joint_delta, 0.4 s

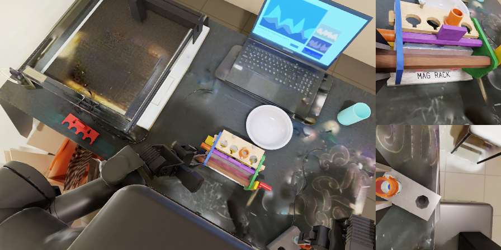R joints -12 -69 35 -96 42 -74 68, 212 -384 114, -26 -2 -97, -6 100 0, 41. L joints 25 22 -30 -124 -61 19 -47, 284 40 93, 45 -47 -76, -86 0 -51, 31. Camera 166 16 899, 24 13 -96, 49 -87 0

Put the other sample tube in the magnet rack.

R479491539497530518458501 L500500500500500500500469
